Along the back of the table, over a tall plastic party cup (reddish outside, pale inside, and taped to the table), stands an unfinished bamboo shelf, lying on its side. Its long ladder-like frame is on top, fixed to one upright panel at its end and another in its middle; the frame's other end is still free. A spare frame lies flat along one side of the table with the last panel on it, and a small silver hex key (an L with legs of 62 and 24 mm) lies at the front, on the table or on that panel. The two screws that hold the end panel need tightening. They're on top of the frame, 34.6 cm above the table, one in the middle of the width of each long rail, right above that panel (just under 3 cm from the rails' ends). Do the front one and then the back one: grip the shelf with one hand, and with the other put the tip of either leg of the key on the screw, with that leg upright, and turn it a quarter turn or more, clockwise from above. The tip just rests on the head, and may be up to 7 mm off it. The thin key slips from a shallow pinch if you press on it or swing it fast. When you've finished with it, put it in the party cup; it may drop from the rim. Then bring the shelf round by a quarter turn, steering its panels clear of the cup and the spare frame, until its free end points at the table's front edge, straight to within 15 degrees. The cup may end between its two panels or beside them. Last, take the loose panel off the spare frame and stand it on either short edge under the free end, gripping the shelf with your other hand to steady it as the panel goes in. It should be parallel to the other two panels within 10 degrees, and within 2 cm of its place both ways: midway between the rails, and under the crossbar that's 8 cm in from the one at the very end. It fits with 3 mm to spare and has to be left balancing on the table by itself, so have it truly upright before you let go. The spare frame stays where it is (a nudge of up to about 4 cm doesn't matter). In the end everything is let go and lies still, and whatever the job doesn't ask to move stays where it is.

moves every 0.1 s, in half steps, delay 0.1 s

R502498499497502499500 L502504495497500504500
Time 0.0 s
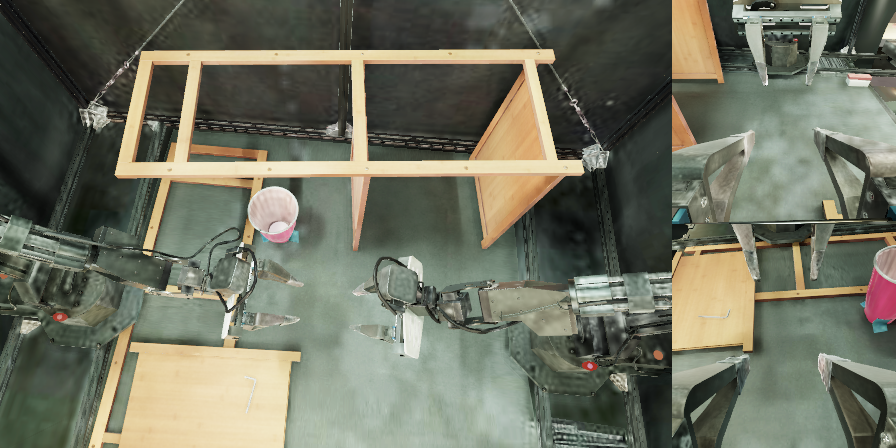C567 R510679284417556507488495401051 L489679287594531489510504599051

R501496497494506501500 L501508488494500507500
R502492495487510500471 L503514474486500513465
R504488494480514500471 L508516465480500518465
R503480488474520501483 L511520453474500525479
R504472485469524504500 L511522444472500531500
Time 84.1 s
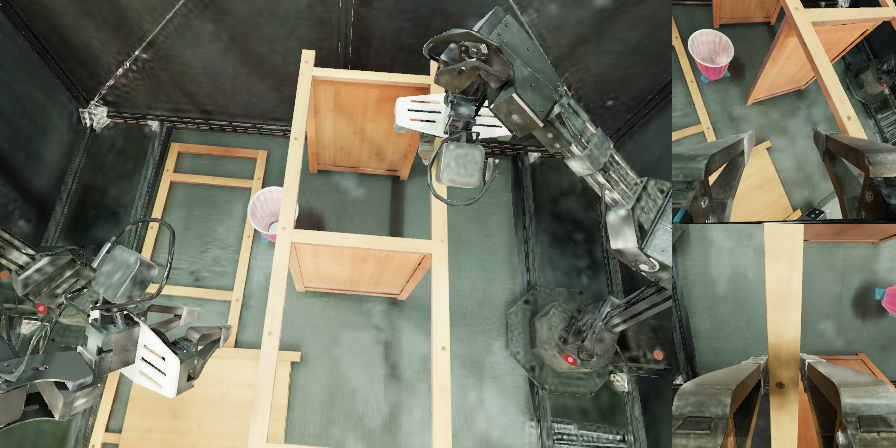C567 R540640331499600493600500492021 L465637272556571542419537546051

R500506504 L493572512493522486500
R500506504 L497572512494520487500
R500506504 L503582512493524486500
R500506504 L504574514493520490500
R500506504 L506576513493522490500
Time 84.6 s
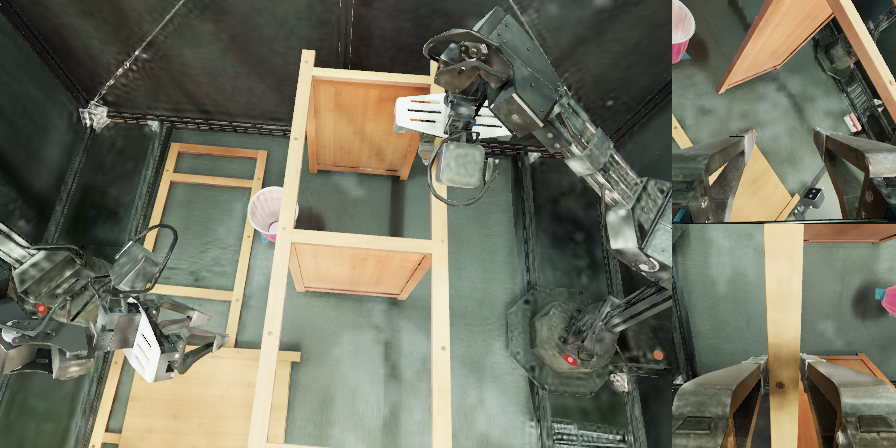C567 R540640331499600493600500492021 L463653272576563518440555558051

R500506504 L506586508492526488500
R500506504 L504574509494520492500
R500506504 L503576505493524494500
R500506504 L502586499493530494500
R500506504 L502570504496522497500
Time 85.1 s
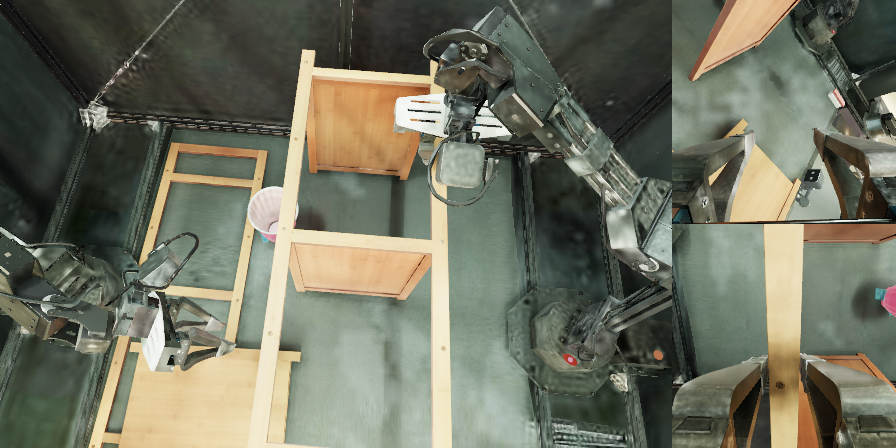C567 R540640331499600493600500492021 L464667271583556497459565564051

R500506504 L497568499496526500500
R502506504 L497576493494532501500
R500506504 L490582489491538504500
R500506504 L487580486493536503500
R500506504 L486558493494524510500
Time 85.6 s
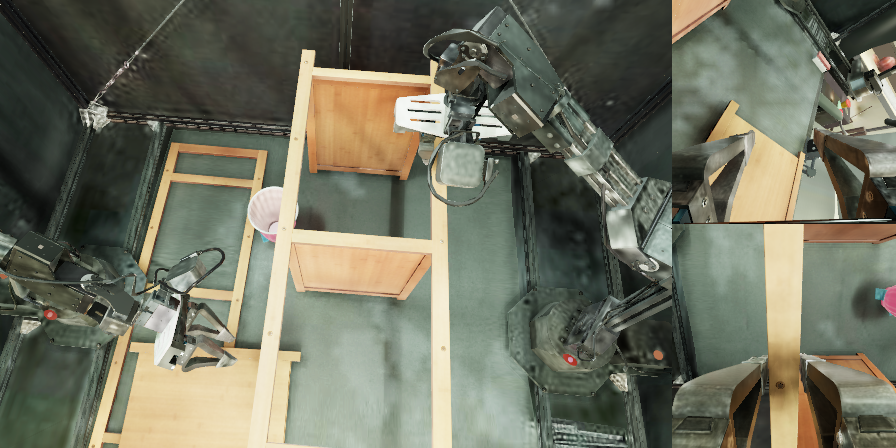C567 R540640331499600493600500492021 L463679266581551471480570568051

R500506504 L479556492493528514500
R500506504 L468562489496538520500
R500506504 L461568492497544521500
R500506504 L461564492493542523500
R500506504 L463554496491540524500
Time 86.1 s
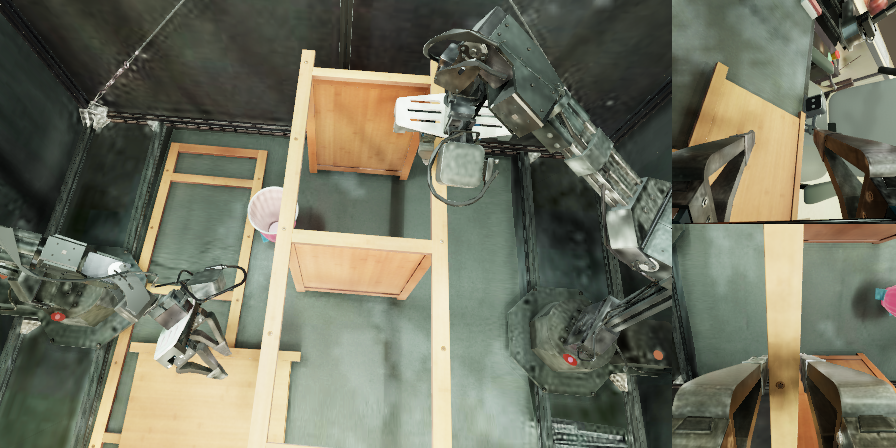C567 R540640331499600493600500492021 L458689262565555447493573568051

R500506504 L463546497491538524500
R500506504 L468536506491538524500
R502506504 L468532513494536525500
R500506504 L471530523494536525500
R502506504 L472528529497534526500
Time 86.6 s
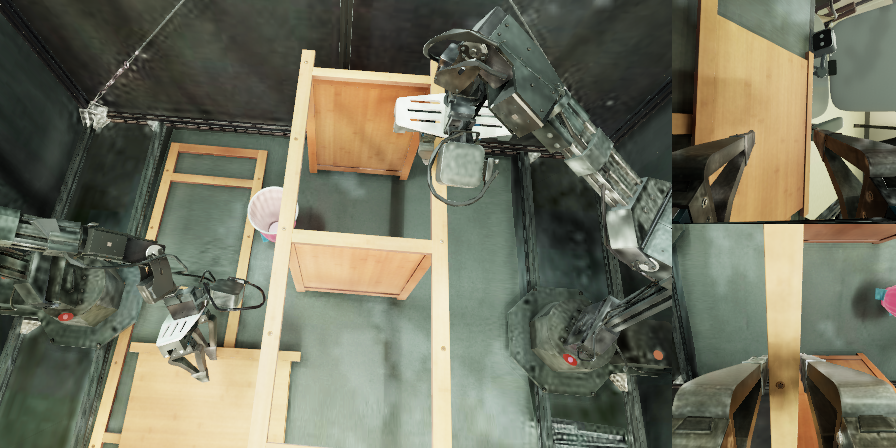C567 R540640331499600493600500492021 L449698261533562429501575566051

R502506504 L474526539499532527500
R500506504 L476524542501530526500
R502506504 L484516532500518518500
R500506504 L489516529501514515500
R500506504 L493518528502512513500
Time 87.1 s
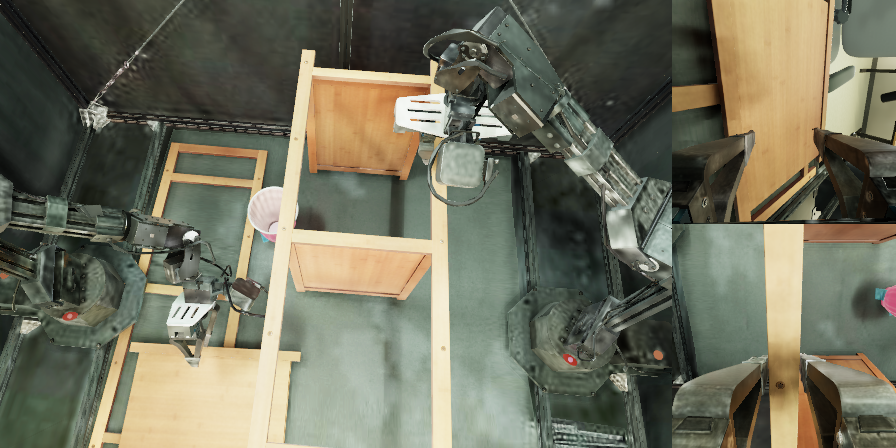C567 R540640331499600493600500492021 L443703267503566425505574567051

R500506504 L496514524501506511500
R500506504 L500514518499502507500
R500506504 L502516514
R502506504 L502512510
R500506504 L503512507
